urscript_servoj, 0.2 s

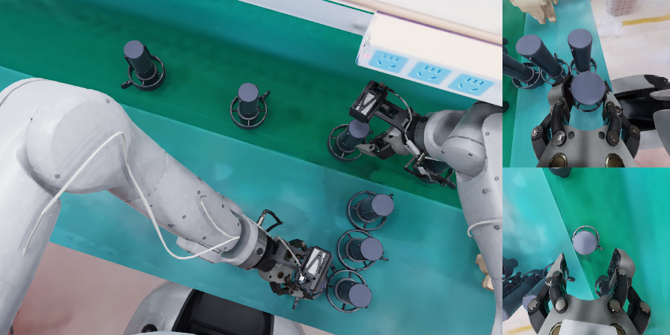R joints -24 -54 28 -68 -32 -44 56, 536 -159 161, 17 47 -87, 95 -32 1, 81. L joints 167 93 -119 -101 3 5 31, 222 -130 140, -12 -84 -52, -99 14 1, 49. Camera 231 -3 942, 20 6 -98, 30 -95 0
servoj([-0.4209, -0.9379, 0.4967, -1.1855, -0.5514, -0.7686, 0.9801]) # right
rq_move(85) # right
servoj([2.9079, 1.6271, -2.0814, -1.7604, 0.0550, 0.0922, 0.5399]) # left
rq_move(151) # left

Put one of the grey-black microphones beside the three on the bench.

servoj([-0.4391, -1.0057, 0.4783, -1.1053, -0.6124, -0.7751, 0.9235]) # right
rq_move(86) # right
servoj([2.9045, 1.6658, -2.0582, -1.7458, 0.0293, 0.0939, 0.5600]) # left
rq_move(202) # left
